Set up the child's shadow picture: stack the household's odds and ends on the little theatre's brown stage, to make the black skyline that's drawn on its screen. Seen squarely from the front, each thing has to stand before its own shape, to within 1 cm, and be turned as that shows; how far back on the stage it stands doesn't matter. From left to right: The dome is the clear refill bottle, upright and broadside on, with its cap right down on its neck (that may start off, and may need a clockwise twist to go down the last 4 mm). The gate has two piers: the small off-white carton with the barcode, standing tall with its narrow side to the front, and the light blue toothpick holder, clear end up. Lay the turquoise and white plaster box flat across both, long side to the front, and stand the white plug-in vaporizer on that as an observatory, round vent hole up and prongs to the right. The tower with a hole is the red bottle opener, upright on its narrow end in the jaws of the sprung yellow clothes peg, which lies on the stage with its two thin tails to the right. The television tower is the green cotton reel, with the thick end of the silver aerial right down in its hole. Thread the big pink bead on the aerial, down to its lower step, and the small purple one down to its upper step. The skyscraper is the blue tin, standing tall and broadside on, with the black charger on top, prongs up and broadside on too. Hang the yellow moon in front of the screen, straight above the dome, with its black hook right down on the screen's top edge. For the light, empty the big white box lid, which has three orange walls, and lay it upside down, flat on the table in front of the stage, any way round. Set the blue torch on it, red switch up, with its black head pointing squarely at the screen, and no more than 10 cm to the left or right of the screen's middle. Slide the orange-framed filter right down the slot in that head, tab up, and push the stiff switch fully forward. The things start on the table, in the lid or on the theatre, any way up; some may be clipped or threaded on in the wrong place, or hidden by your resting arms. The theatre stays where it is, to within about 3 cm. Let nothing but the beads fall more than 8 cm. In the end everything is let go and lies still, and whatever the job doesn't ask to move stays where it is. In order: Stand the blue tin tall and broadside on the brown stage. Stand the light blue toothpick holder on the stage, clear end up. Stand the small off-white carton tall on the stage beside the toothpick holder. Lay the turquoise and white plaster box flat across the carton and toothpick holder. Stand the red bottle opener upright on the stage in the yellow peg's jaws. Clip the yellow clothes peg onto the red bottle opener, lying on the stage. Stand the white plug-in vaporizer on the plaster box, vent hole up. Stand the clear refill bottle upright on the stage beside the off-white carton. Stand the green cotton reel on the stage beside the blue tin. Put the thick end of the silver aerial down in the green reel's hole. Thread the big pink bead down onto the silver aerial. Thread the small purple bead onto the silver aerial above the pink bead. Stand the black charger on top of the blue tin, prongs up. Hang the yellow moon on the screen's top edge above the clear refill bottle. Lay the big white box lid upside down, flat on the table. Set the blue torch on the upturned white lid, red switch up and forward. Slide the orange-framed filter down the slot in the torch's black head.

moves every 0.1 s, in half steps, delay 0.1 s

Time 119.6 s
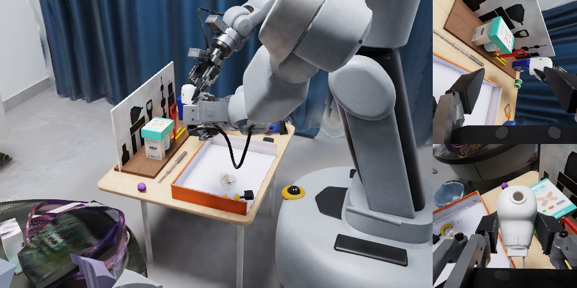C531 R471646552448558437433518572040e586563630 L478639509454545577503414552072e527542387

R476514494509482502490e459508483 L472504445496496499500
R465510492511480503490 L460508430492494502500
R473506499506490500490 L474506455494496501500
R475510500506490500490 L477504456
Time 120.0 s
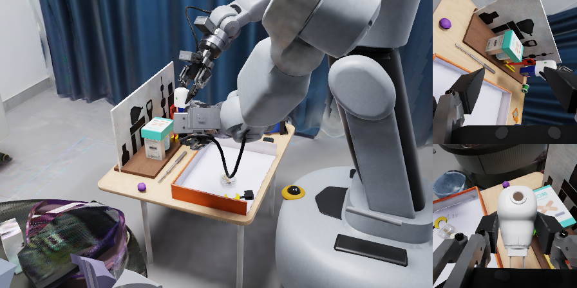C531 R466647550454560434424513564040e577563627 L473640498452547574501416555072e528536384

R476518494510482500490 L472504445496498501500
R465512490511480501490 L459508426492496502500
R473506499507488502490 L474504455
R471518499509484502490 L487502481
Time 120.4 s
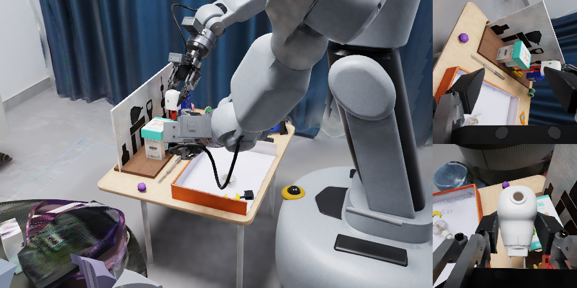C531 R459648548461563433417508556040e567563623 L467640488451549572501418557072e528532383

R465526492513478501490
R459514492511482503490
R471520501509488502490
R481530507506490500490
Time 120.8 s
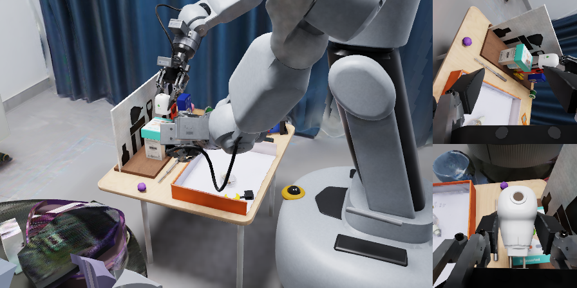C531 R452651545468566432410502544040e556561616 L466640487451549572501418557072e528531383

R485526500506492499490
R486520503506494499490
R488516503504494501490
R491516504504496501490
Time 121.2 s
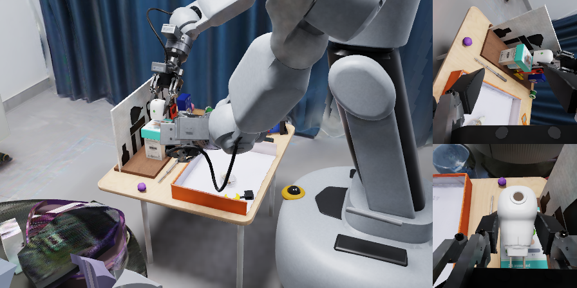C531 R449654544472568432408500539040e549561610 L466640486451549572501418557072e528531383

R495516503504494499490
R494516501504494499490
R490514502
R497510505
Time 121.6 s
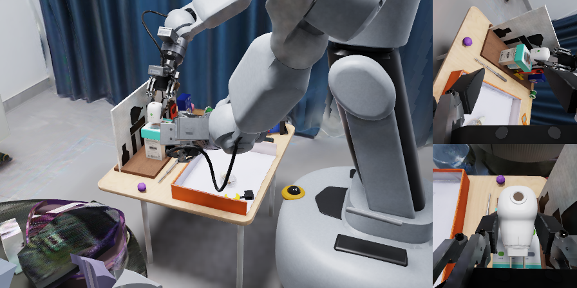C531 R447656544474569433406499535040e546561606 L466640486451549572501418557072e528531383

R501506506
R503506503
R505504503
R505504503
R505504503
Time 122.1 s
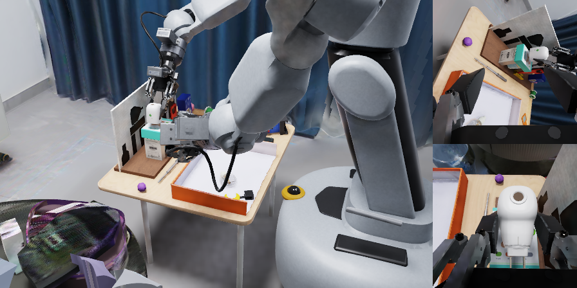C531 R446657544474569433406499535040e545561605 L466640486451549572501418557072e528531383

R503506505
R503506505
R503506505
R505504503
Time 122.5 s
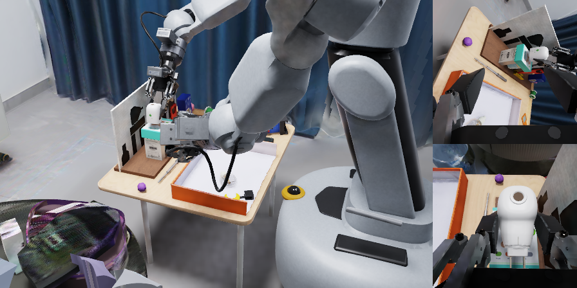C531 R446657544474570433407499536040e545561605 L466640486451549572501418557072e528531383

R504504501
R505504503
R505504503
R505504503
R503506505
R503506505
R503506505
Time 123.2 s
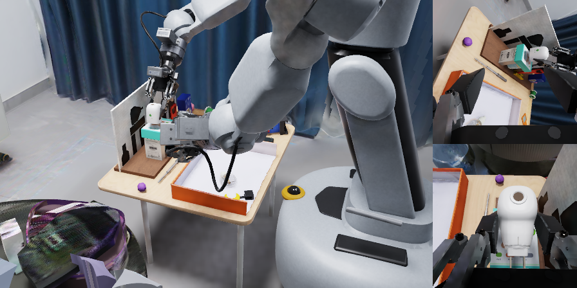C531 R446657544474569433406499535040e545561605 L466640486451549572501418557072e528531383

R505504503
R505504503
R505514505501498498490
R506522507503498497490
R506522507
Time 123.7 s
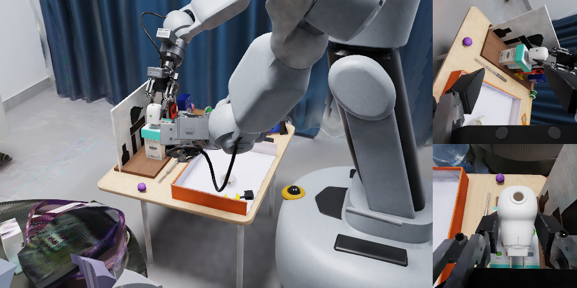C531 R446658544475570433406499535040e544561605 L466640486451549572501418557072e528531383

R507518504
R507520504
R507522502
R506520500
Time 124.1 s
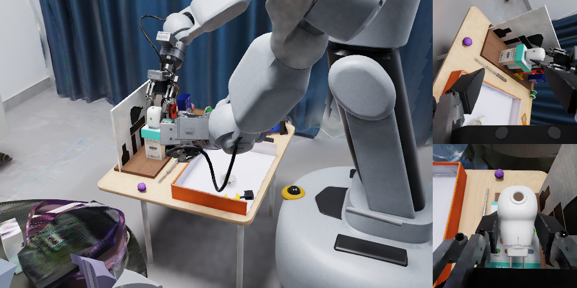C531 R446660545475570433406499535040e544562603 L466640486451549572501418557072e528531383

R507516502
R507512502
R507512502
R508510500501498498522
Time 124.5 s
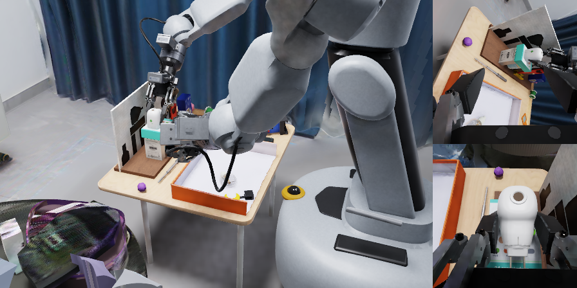C531 R446662545475570434406499535040e543562601 L466640486451549572501418557072e528531383

R508508500501498498522
R507508502501498498519
R505506503501500498506
R505506503
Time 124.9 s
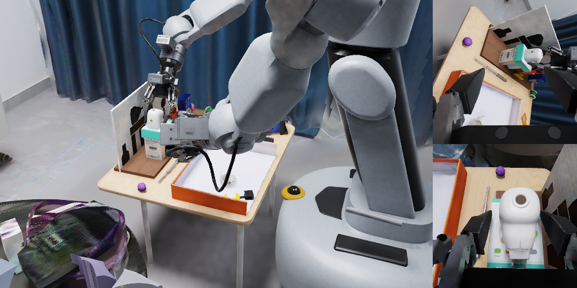C531 R447663544476571433406500534060e543562601 L466640486451549572501418557072e528531383

R505504503
R504506507
R504506509
R504506507
R504506507
R504506507
R504506507
R504506507
R504506507
R503506505
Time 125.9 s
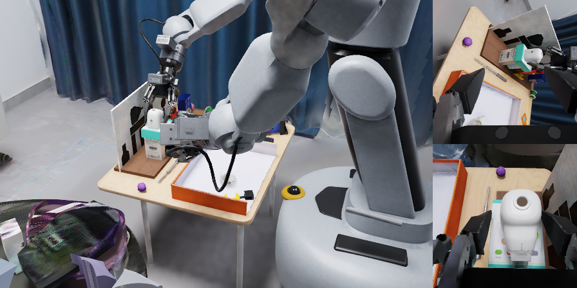C531 R447663544476571434406500534060e543562601 L466640486451549572501418557072e528531383

R503504505
hold
hold
hold
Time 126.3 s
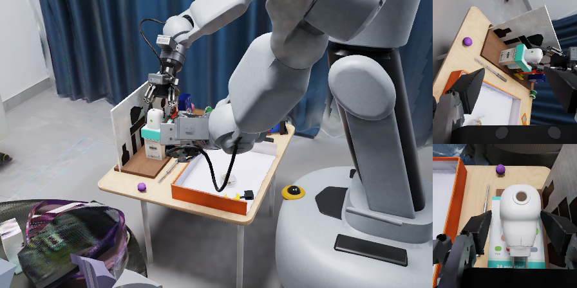C531 R447663545476571434406500534060e543562601 L466640486451549572501418557072e528531383

hold
R505486513 L516516515489512499500
R511470528 L533532527477524500500
R513454542 L531524532480524501500
R515444542499500502500 L527518526483522498500
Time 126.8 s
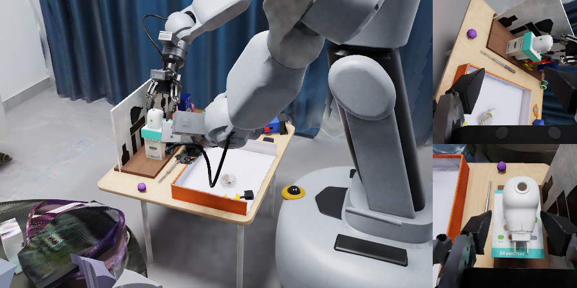C531 R449660550476572434406501535060e546561606 L470645489459557571508425565072e528532383

R514444538 L521518519485520498500
R522452540501502504500 L519514520485518500500
R529456542503504505500 L519516518484518500500
R536458547503504505500 L519514520485520500500
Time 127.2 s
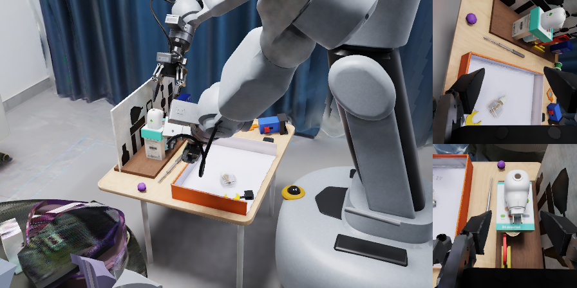C531 R454651560474572436407499536060e553556618 L475649492469566568517433573072e526534385

R520470524 L514508515492512500500
R524476523501504504500 L511508512490512500500
R535478534503506505500 L518514514485518500500
R548480552503506505500e575492543 L517512520485518500500
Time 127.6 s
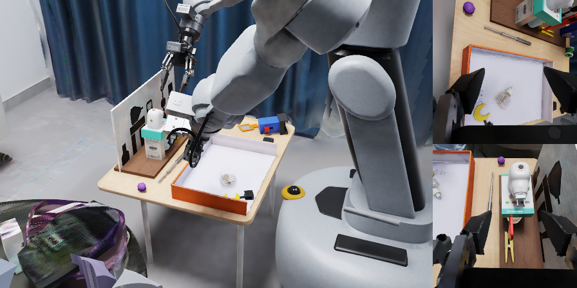C531 R460645568470573438408495540060e563553627 L478652494477573564525440576072e524536386

R533486527e549500523 L512508514492512500500
R532488521501504504500 L513506511492512500500
R543488533503506505500 L517514510485516500500
R555492548505508505500 L517512518485520500500
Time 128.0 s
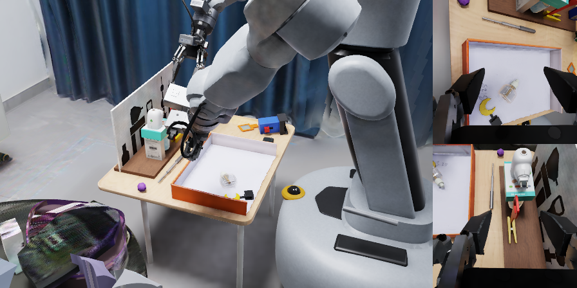C531 R468643576465573442410491543060e575551634 L480654496484579560533447578072e522539388

R535494526503504503500 L512508514492514500500
R534494520501504504500 L511510510490512500500
R543494533501508506500 L516516506484516500500
R557498548505510505500 L516512516485520500500
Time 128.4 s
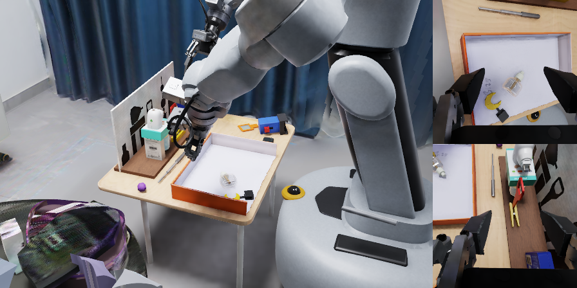C531 R476642584460574445413487547060e586547639 L483657498490584553542455579072e519542391

R537496524503504503500 L511508512492512500500
R535494518501502504500 L509510510490512500500
R543496533503506505500e560486508 L514516507484516500500
R558502549505510505500e572480509 L515512517485518500500
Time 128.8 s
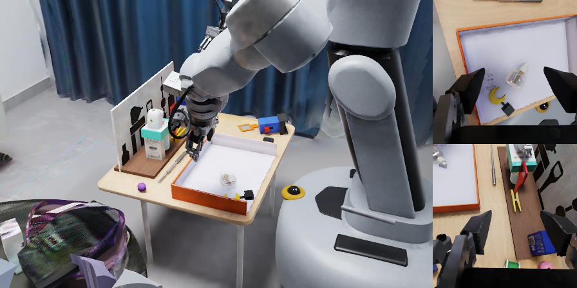C531 R485642592455574450415483550060e597543642 L485659500496589546550462578072e516545394

R535498526503506503500 L510510508490512500500
R537498524503504503500 L508510508490512500500
R543494533504506507500 L514516507485518500500e463502532
R559502547505508505500 L516514515485520500500e452500541
